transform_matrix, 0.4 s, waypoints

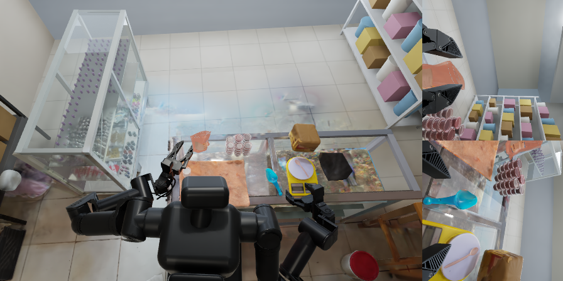R 260 -445 152, 75 30 -59, 37 -93 -1, 103. L 422 108 245, 92 -38 -9, -38 -92 -5, 47. Camera -146 -36 1357, 47 2 -88, 5 -100 1
right matrix: 0.556 0.366 0.747 0.260 0.212 -0.931 0.298 -0.445 0.804 -0.007 -0.595 0.152; gripper: 0.103
left matrix: 0.063 -0.384 0.921 0.422 -0.077 -0.922 -0.379 0.108 0.995 -0.046 -0.088 0.245; gripper: 0.047

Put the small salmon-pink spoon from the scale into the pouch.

left matrix: 0.235 -0.698 0.676 0.387 -0.251 -0.716 -0.652 0.172 0.939 -0.017 -0.344 0.252; gripper: 0.065
